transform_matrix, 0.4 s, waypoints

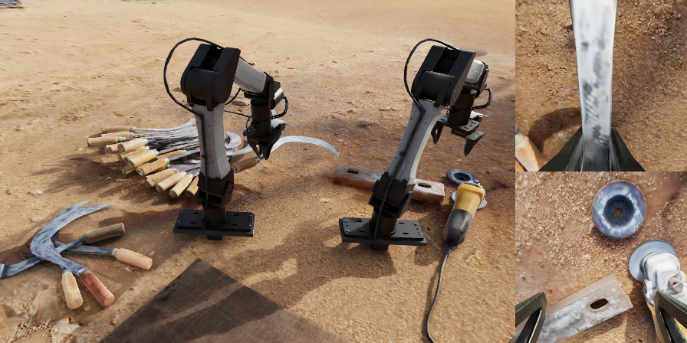R 315 -486 153, 11 -11 -99, -74 -67 0, 97. L 260 106 123, 14 -5 -99, -45 -89 -2, 22. Camera -742 54 701, 84 6 -54, 7 -100 0
right matrix: 0.662 -0.742 0.106 0.315 -0.733 -0.671 -0.114 -0.486 0.155 -0.002 -0.988 0.153; gripper: 0.097
left matrix: 0.880 -0.453 0.141 0.260 -0.450 -0.891 -0.052 0.106 0.149 -0.018 -0.989 0.123; gripper: 0.022

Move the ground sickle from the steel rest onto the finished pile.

right matrix: 0.647 -0.746 0.160 0.317 -0.724 -0.666 -0.180 -0.485 0.241 0.001 -0.971 0.178; gripper: 0.098
left matrix: 0.942 -0.265 0.205 0.264 -0.266 -0.964 -0.023 0.176 0.203 -0.033 -0.979 0.151; gripper: 0.000
